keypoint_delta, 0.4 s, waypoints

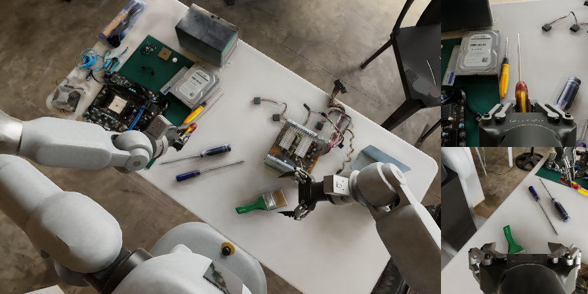R 162 996 124, -64 77 4, 6 0 100, 95. L -107 1091 339, 38 82 42, 74 0 -67, 22. Camera 1148, 0 97 26, 100 0 0

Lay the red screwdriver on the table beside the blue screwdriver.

R500500500500500505500500496 L502498501484499514517499485
